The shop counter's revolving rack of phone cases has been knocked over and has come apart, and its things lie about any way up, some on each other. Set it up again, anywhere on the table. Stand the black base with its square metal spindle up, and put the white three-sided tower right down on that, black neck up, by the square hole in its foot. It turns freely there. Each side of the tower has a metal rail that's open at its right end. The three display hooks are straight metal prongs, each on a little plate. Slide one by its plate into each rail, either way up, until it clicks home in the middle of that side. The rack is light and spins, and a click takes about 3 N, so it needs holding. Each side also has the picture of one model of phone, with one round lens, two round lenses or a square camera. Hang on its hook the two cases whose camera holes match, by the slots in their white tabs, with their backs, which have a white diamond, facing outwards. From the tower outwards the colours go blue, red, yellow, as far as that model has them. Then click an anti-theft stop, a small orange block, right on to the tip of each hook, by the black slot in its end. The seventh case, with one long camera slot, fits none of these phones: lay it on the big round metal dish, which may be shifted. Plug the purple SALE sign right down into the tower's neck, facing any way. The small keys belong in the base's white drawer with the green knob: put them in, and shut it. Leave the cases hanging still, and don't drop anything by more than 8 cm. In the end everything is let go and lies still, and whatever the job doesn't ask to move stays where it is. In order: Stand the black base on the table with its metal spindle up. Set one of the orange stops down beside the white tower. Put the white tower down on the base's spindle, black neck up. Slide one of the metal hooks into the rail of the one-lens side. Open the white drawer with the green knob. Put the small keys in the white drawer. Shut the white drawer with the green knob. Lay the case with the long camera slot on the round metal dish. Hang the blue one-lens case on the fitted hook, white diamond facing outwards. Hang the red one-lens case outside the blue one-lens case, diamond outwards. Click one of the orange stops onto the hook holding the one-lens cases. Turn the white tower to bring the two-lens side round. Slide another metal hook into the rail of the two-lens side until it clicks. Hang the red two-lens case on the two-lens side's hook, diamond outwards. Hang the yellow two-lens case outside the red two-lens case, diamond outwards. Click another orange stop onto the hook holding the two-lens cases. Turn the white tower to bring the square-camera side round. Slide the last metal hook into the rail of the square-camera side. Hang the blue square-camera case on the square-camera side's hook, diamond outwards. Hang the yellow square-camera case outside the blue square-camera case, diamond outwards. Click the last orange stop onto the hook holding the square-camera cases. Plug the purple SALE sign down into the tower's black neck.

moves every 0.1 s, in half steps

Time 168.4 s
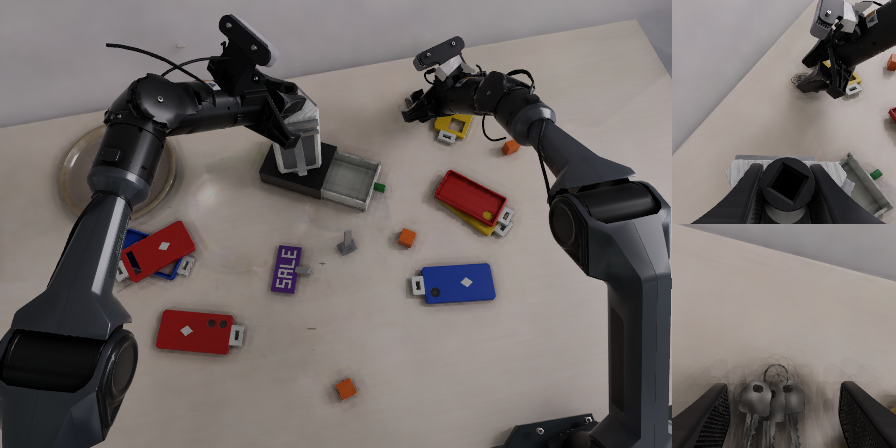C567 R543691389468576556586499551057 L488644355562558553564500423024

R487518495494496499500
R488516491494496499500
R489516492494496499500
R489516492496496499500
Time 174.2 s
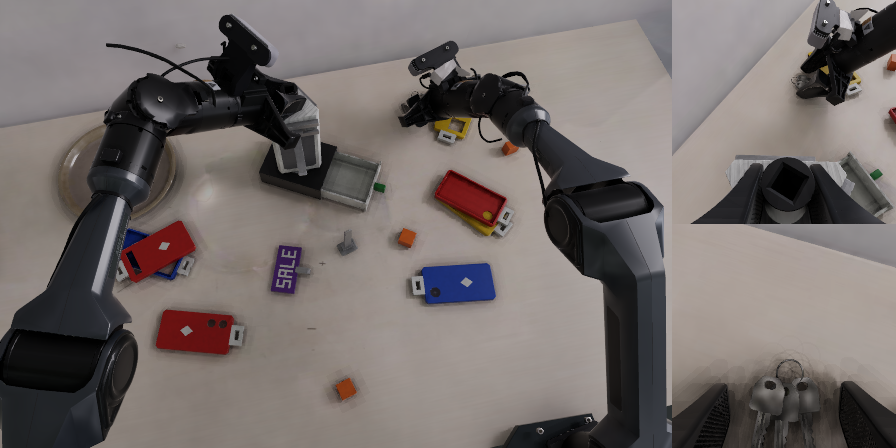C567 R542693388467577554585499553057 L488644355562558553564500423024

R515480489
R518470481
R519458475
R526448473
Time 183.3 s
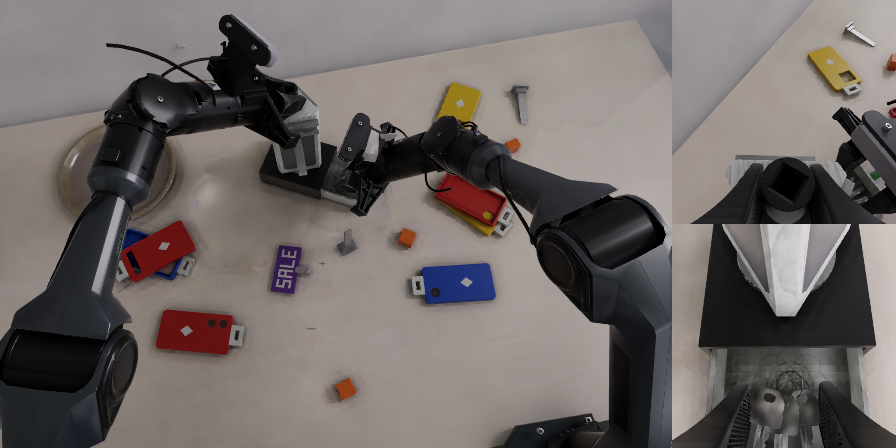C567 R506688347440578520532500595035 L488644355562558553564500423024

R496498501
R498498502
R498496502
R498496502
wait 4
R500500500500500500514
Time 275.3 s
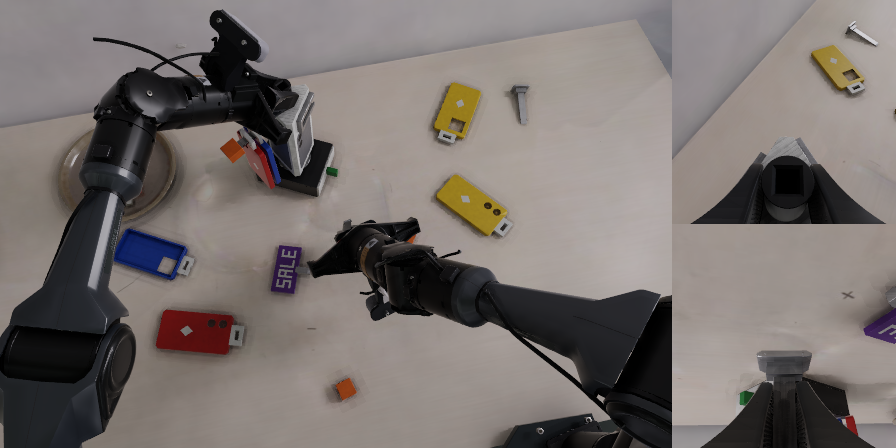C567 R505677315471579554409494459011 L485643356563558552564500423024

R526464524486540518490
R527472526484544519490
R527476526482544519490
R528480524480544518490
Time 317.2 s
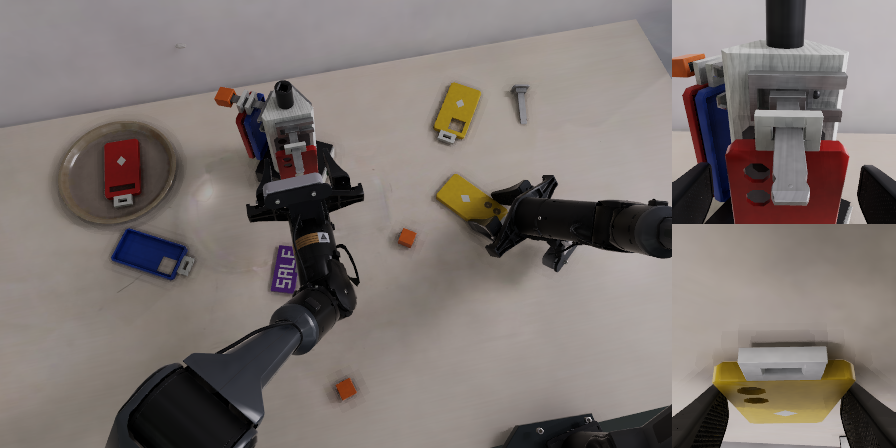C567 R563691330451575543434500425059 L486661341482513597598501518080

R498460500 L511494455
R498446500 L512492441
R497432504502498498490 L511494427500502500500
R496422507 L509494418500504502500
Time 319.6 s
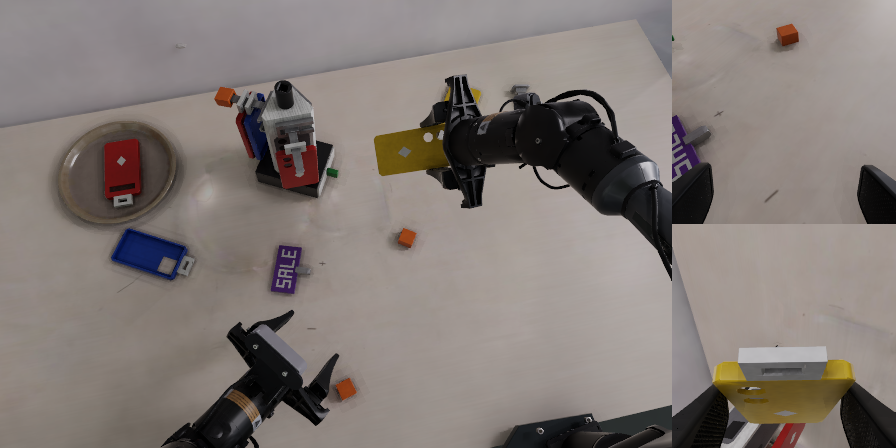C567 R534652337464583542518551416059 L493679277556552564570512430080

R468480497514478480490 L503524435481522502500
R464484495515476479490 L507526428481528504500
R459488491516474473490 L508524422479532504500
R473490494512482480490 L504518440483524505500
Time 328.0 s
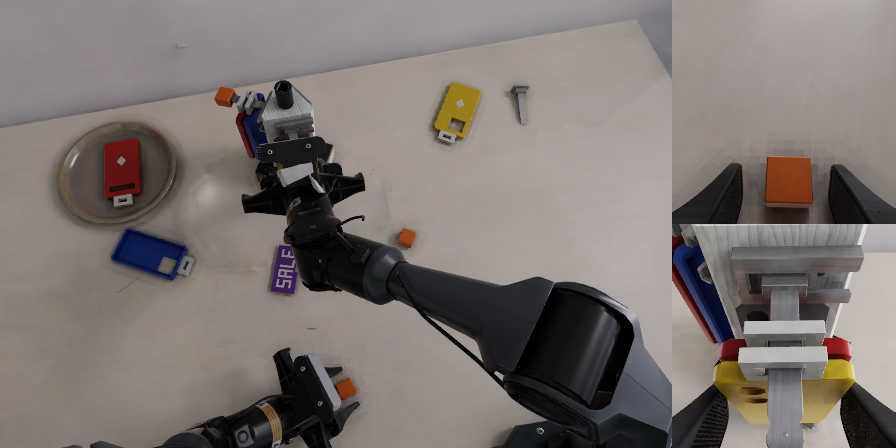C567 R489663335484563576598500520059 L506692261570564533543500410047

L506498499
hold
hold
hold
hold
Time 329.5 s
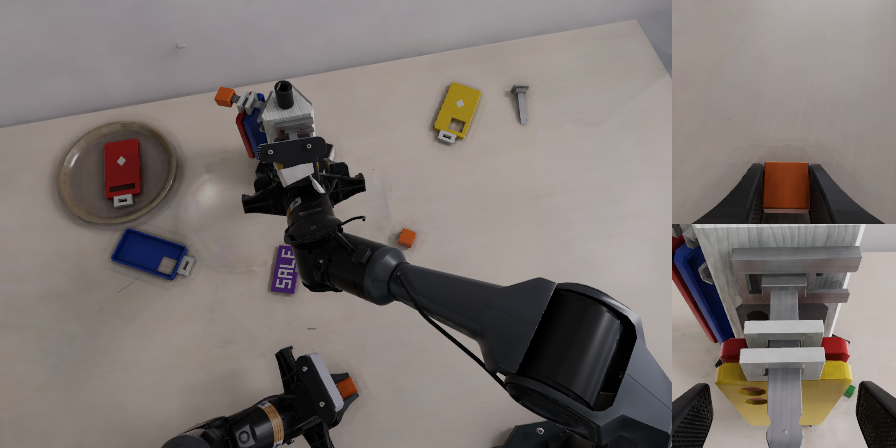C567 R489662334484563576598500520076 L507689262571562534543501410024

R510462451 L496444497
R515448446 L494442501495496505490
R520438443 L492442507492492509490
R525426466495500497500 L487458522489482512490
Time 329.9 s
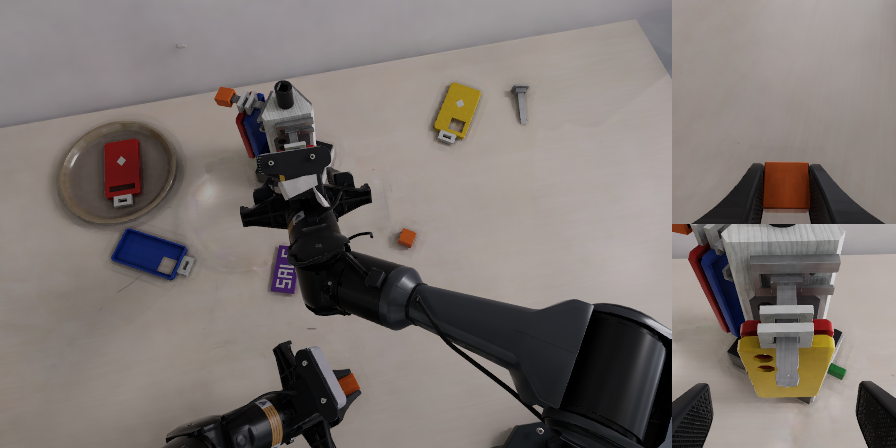C567 R490654326484563576598501521076 L507680263569564534544500410024

R529420490491500496500 L484474536487476516490
R526428503489498496500 L484488536487476516490
R527428520486494497500 L480490545489468516490
R524428532482490496500 L478486557490462518490
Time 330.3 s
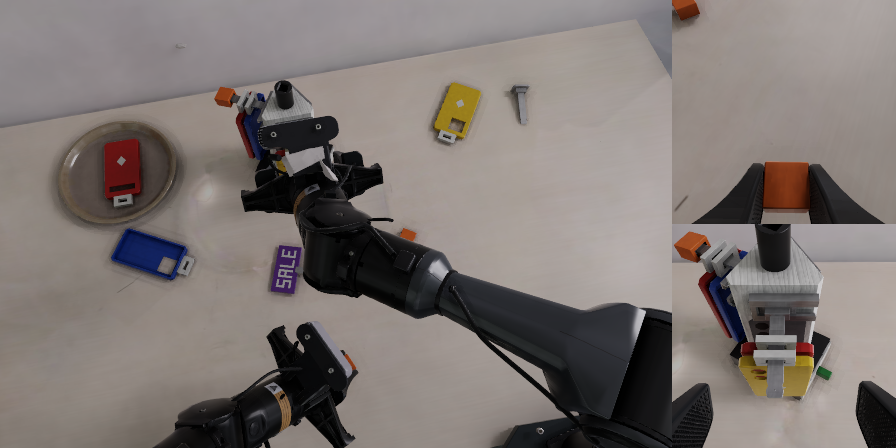C567 R493642327483568571597500523076 L505677269558571539557498418024

R521430539483480494500 L476482568492454517490
R519436539483474494500 L474478574495450515490
R515448536484466497500 L472474574500448512490
R509454535486460497500 L470476574500448510490
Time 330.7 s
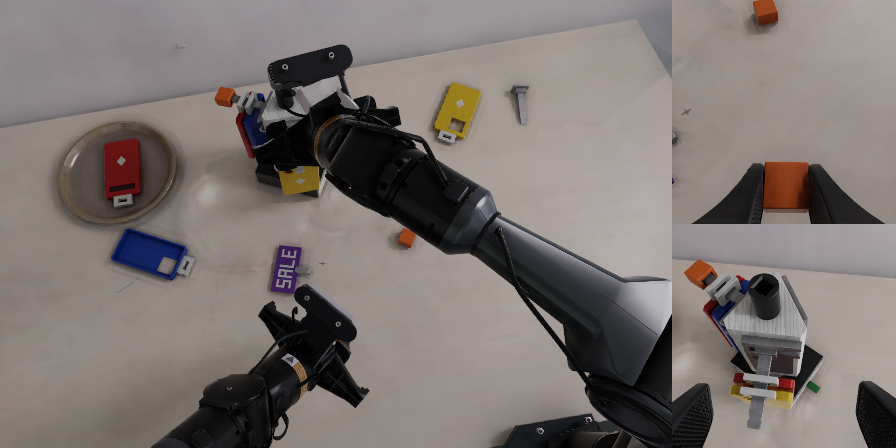C567 R496631335475575562593502536076 L502673281542575551576502435024

R506468532488454498500 L468474573503446507490
R504478531490452498500 L469472571505446505490
R503488527494450501500 L471466572507446504490
R503492523496448501500 L469464571510446502490
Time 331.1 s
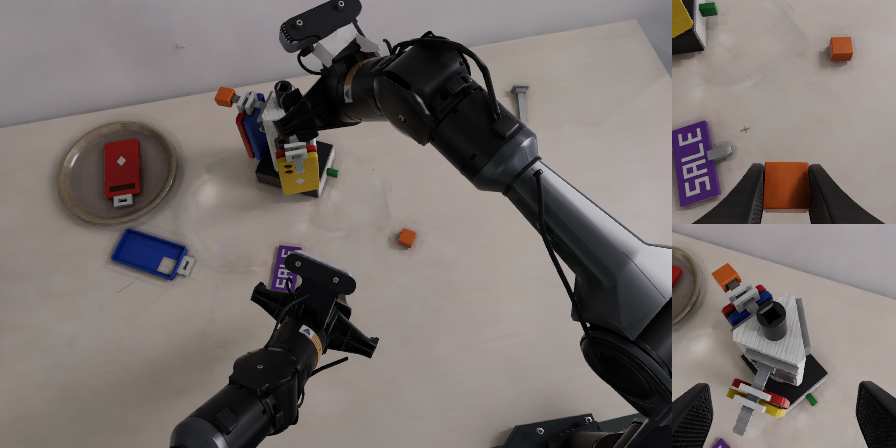C567 R498626341460577549581504559076 L500668293525574562591504458024

R502498519499448504500 L470460567512446500490
R501502516501448506500 L468458565513446499490
R501506516502450509500 L466456564515448497490
R501506516506450511500 L466454564517448497490
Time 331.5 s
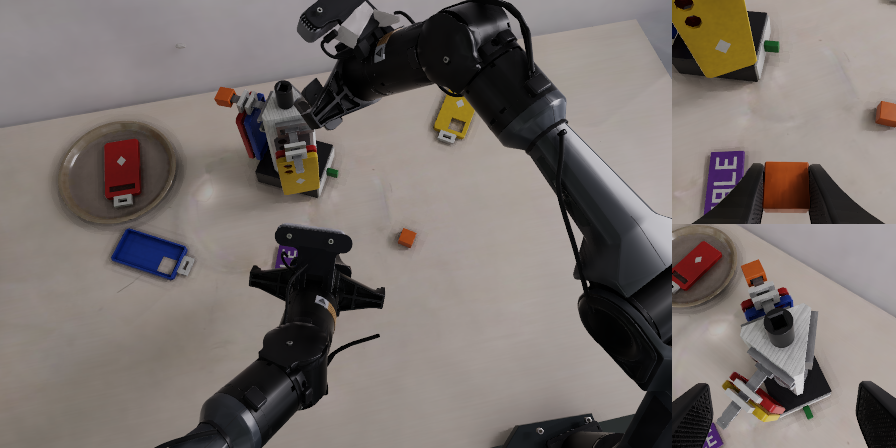C567 R499627345445576536561506579076 L497662304508570571599504485024

R503508515507450514500 L464454566517448495490
R501508515511452517500 L461452568520450494490
R501508515512454521500 L463456570518454493490
R501508516514456523500 L463460572515460495490
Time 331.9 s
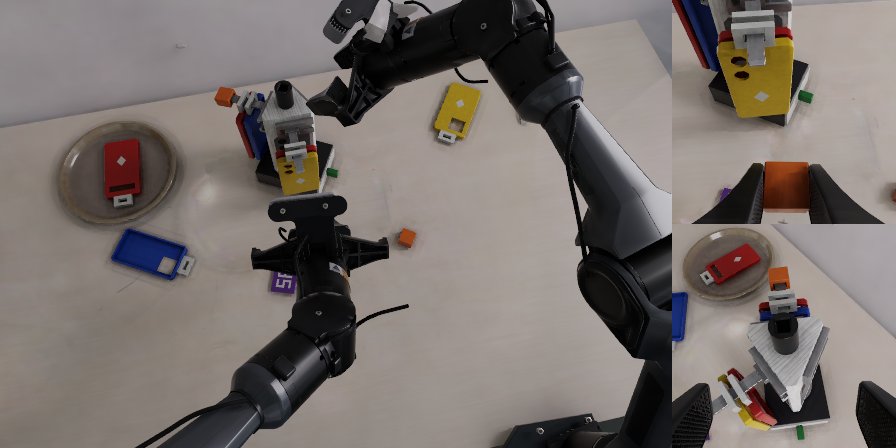C567 R500629349433570525540507591076 L495656313495564577600500506024

R500508518517458526500 L462470576511472498490
R498510520519460528500 L459480577506482501490
R486516520518464530500 L467490552504490503490
R476522517516466532500 L474494525501494504490
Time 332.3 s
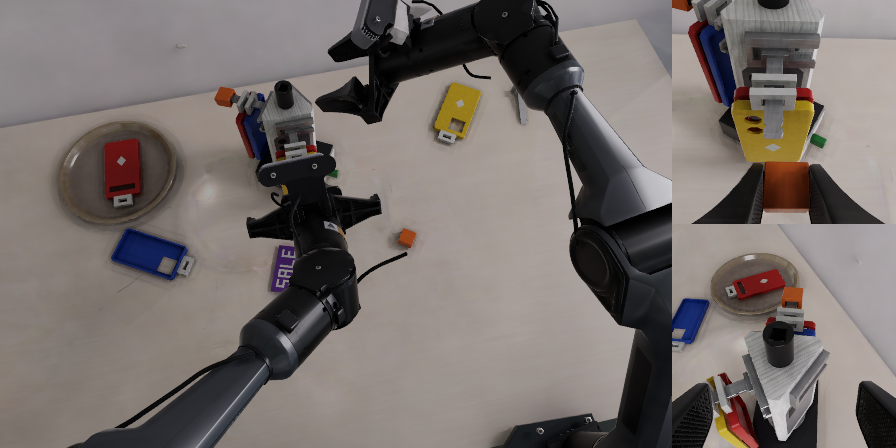C567 R500633354418555513517501599076 L492653325488561579599498517024

R454528507510476522500 L482494508
R443528498505482515500 L487492505
R453518492500490508500 L487492505
R453512490501494506500 L485492505
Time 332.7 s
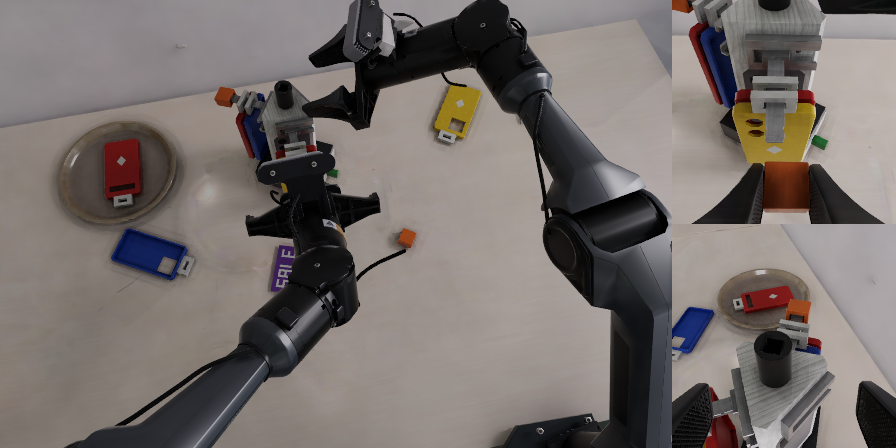C567 R494639355413549508508499600076 L491653325488561579599498517024

R457510493 L485494503
R458510497 L489496502
R469506502 L492496500
R473504503 L494496501
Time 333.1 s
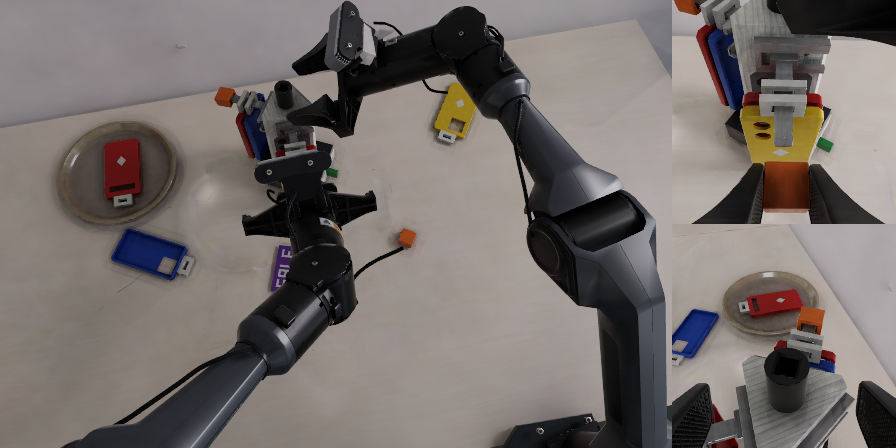C567 R489641354413548506506499600076 L490653325487561578598498518024

R477502503 L498496500
R477502503 L498496500
R475504501
R475506501
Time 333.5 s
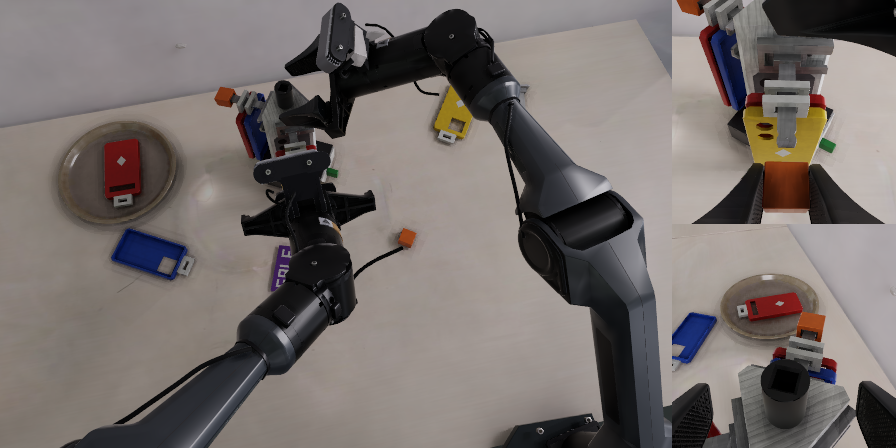C567 R486642355412548506506499600076 L490653325486560578598499518024

R477506503
R483504503
R489502502
R492500500
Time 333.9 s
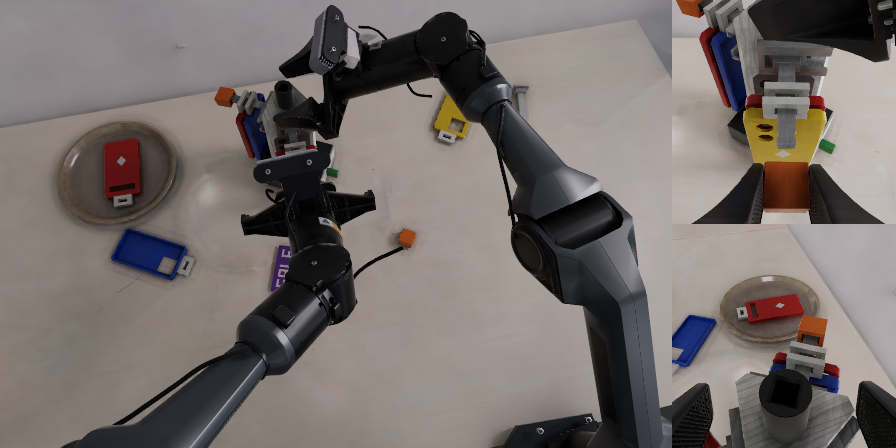C567 R484643355412547506506499600076 L490653325486560579598499518024

R494498501
R494498501
R494498501
R494500501
R496500501
hold
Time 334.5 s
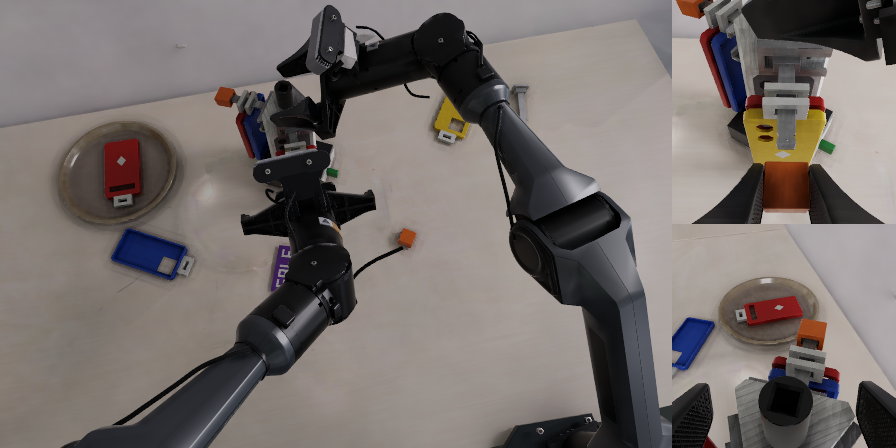C567 R483642355412547506507499600076 L490653325486560579598499518024

hold
hold
hold
R500500500498500498460
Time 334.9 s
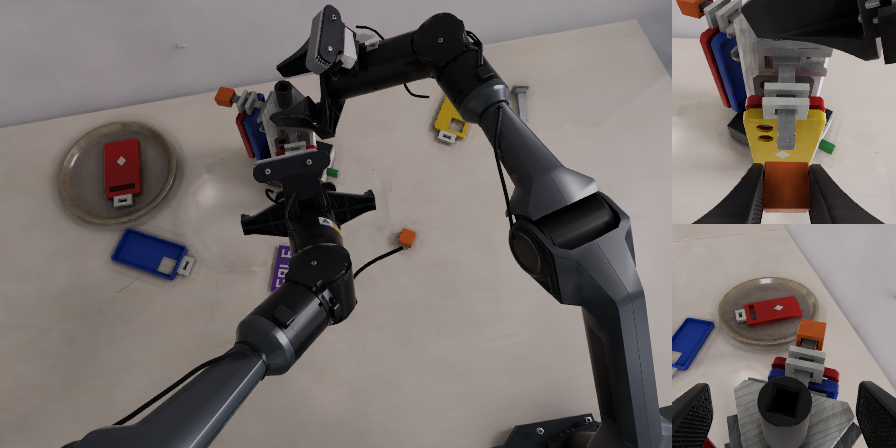C567 R483642355412547507507499600069 L490653325486560579598499518024

R500500500498500498460
R500500498498500500460
R499502494500498500460
R499502494500498500471
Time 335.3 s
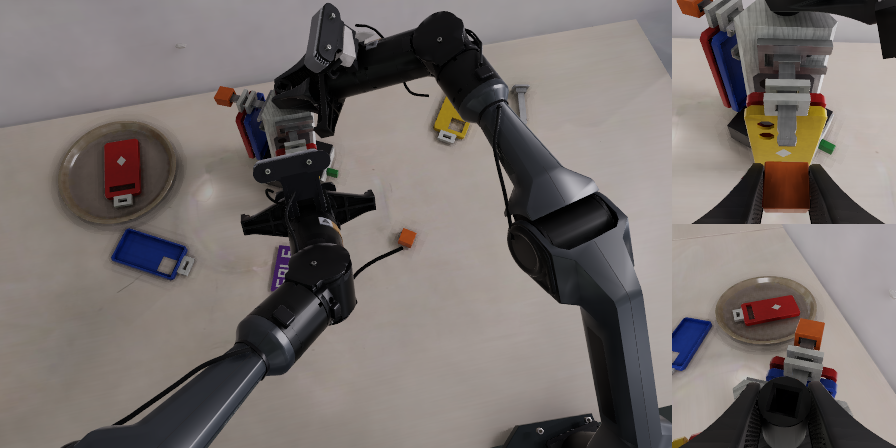C567 R483642355412548507507499600024 L490653325486560579598499518024

R501502496498498500477
R500502498498500500477
R500502498498500500477
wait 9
L501500506500498500490
L500500512502496502490
L499498516
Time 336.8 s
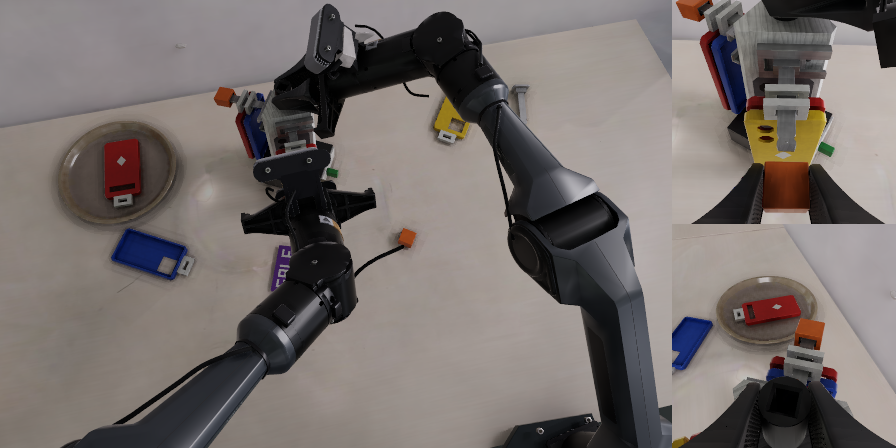C567 R483642355412548507507498600024 L490652326486560579598499519024

L498502512
L498504508
L497504505
L497504505
L497506505
L497504505
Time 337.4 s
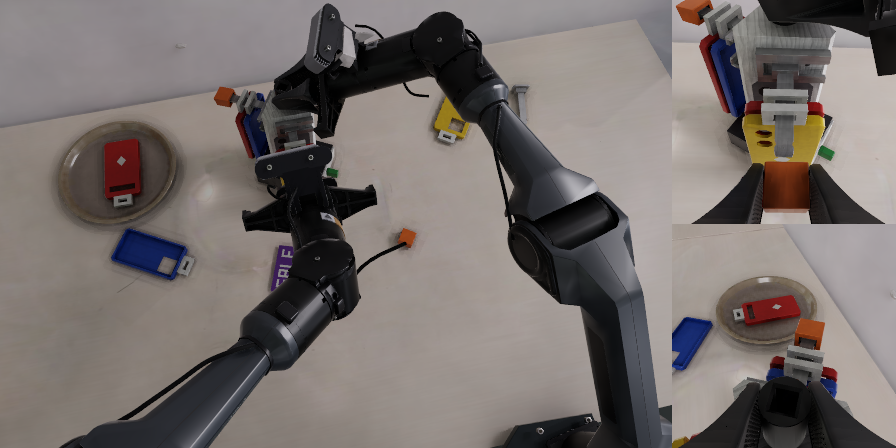C567 R483642355412548507507499600024 L490652327485559579598499520024

L497504504
hold
hold
hold
hold
hold
L500502502
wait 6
L501500504
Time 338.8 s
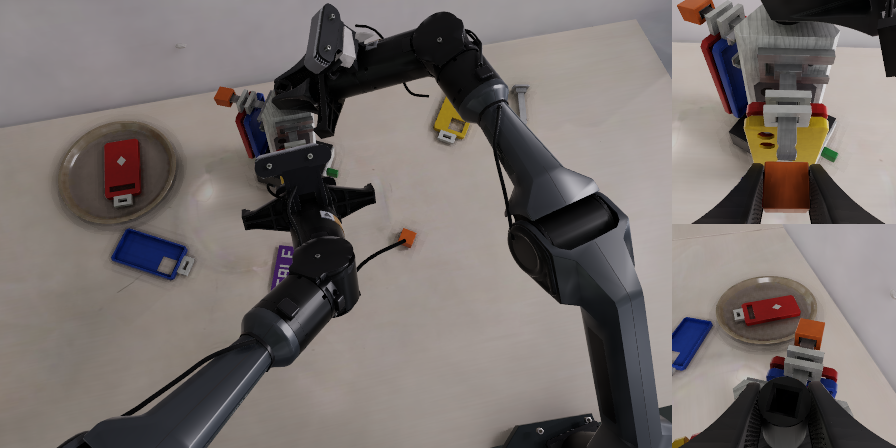C567 R483642355412548507507499600024 L489653328484559579598500520024

L501500506
L500500510
L498500512
L497500514
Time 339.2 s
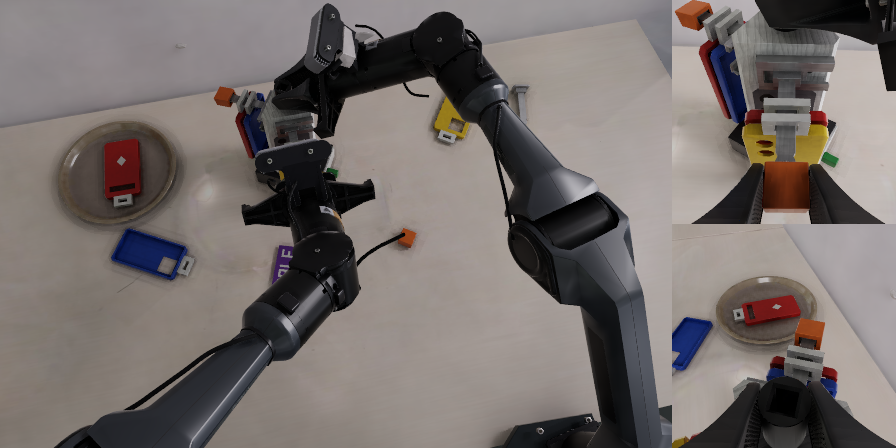C567 R483642355412548507508499600024 L489653329484559579598500520024

L499500516
L500498512
L497498514
L496498518
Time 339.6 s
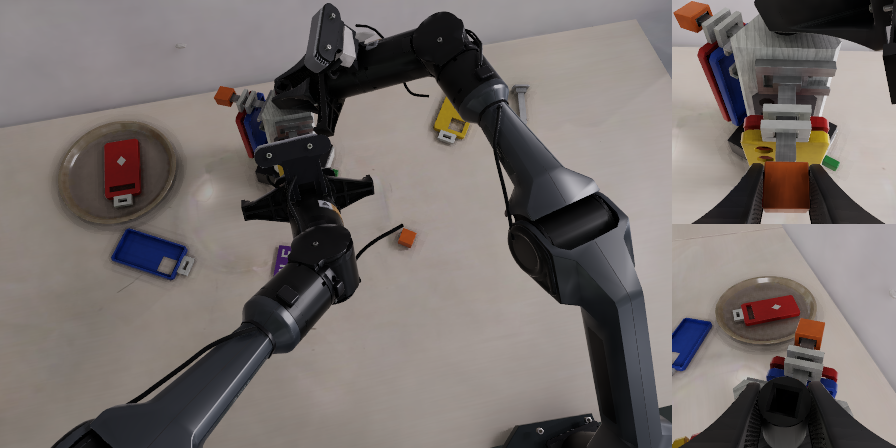C567 R483642355412548507508499600024 L489653331483560579598500520024

L497498516
L498498510
L499498506
L499498506
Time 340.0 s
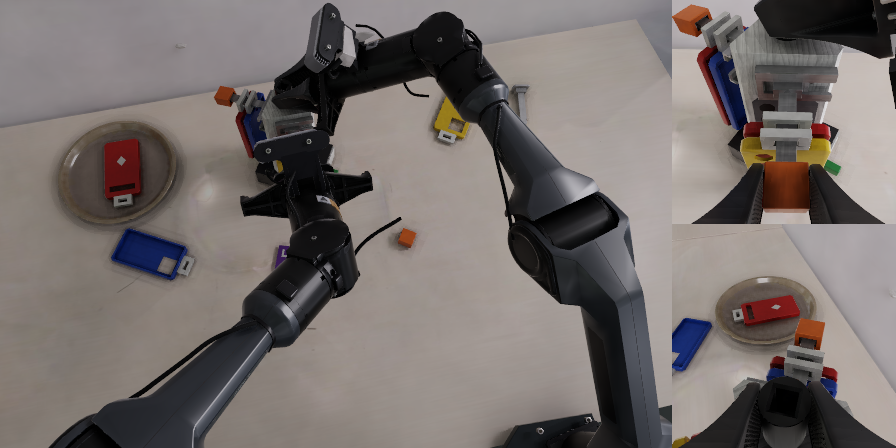C567 R483642355412548507508499600024 L488653332483560578598501520024

L499498504
L497498504
L497498504
L499498504
L499498504
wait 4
L496498499
L493498496
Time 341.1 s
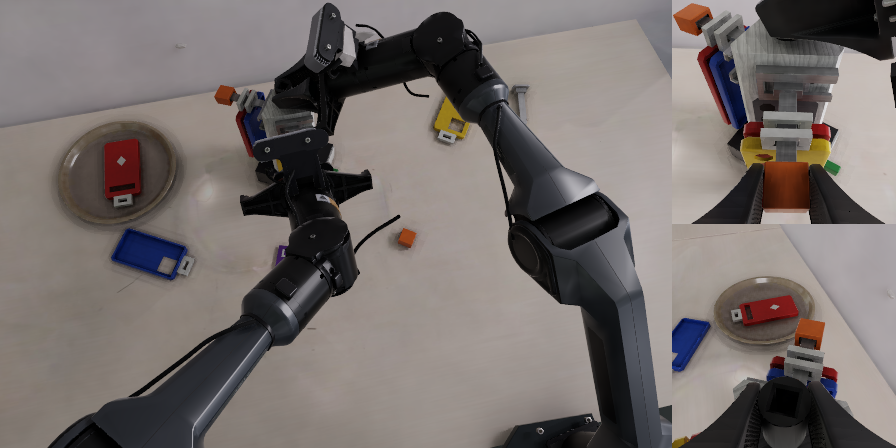C567 R483642356412548508508499600024 L488653332484560578598500521024

L495498497
L495498497
L495498497
L493498496
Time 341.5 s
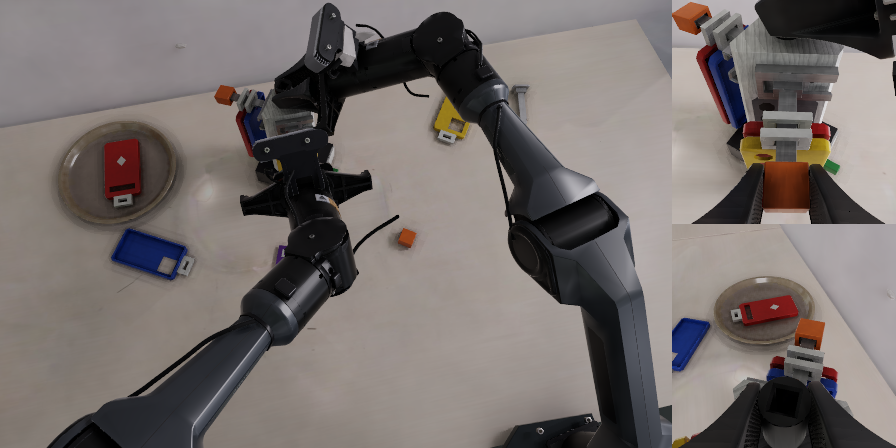C567 R483642356412548508508499600024 L488653332484560578598500520024

L493498496
L495498497
L495498497
L496498497
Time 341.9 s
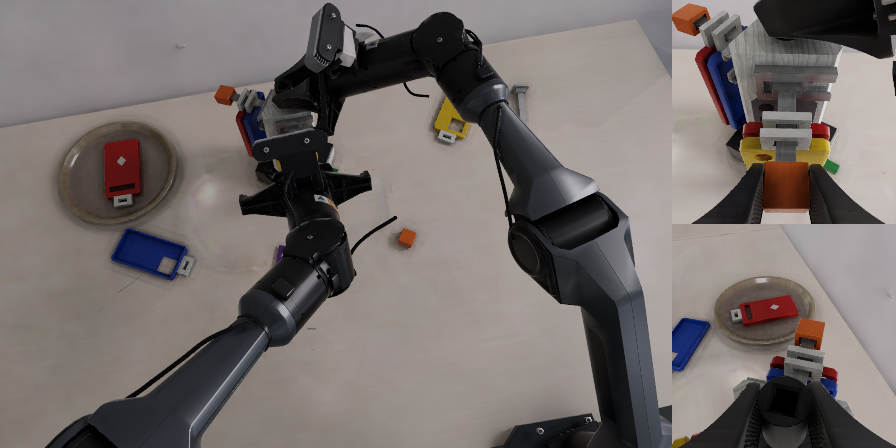C567 R483642356412548508508499600024 L488653332485560579598500519024

L496498497
hold
hold
hold
hold
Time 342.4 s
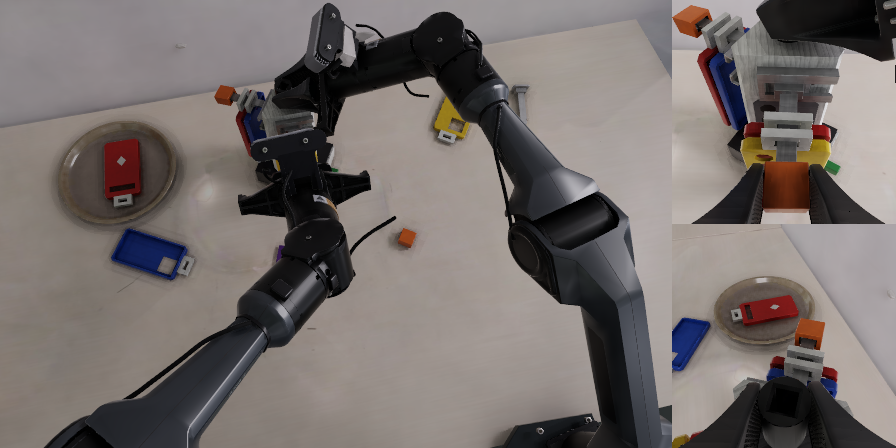C567 R483642356412548508508499600024 L488652332485560579598500519024

R500498500500500500530 L500500498500500500518
R500498500500500500530 L500500498500500500518
R500498500500500500523 L500502498500500500514
R502496511 L509504496
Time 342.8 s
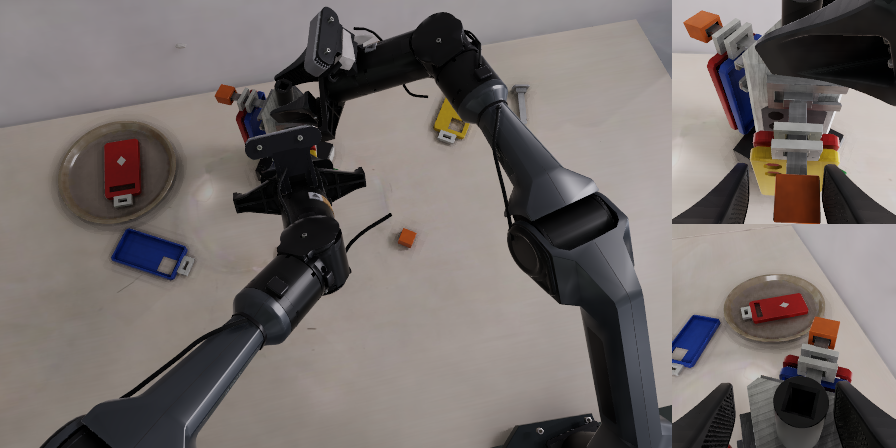C567 R483643354413548505505500600052 L486652333483559579598500521040

R503496513 L511504494
R501496513 L511504494
R500494508 L511504494
R515486507 L507502495
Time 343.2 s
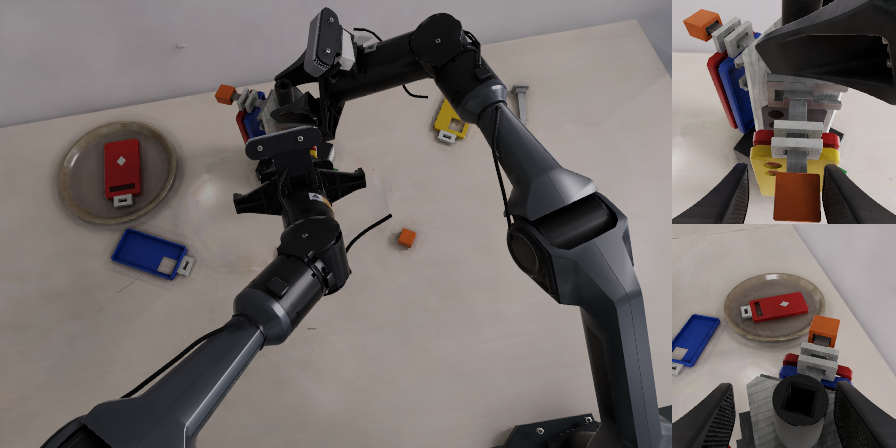C567 R483643354413549504505501600052 L487652333484559579598500520040

R527478508 L507502497
R544470503 L504502499
R559460502
R574460507504508501500 L507492487
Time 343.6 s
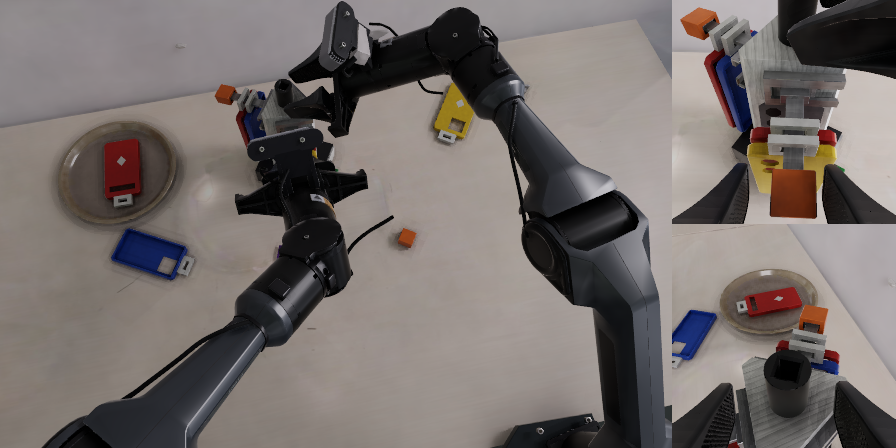C567 R488642355413549506508501600052 L487652332484559579598500520040

R579464512502512500500 L511484476
R578484528499520496500 L511476466
R575500540495528493500 L508470461
R559508539495528493500 L503476468
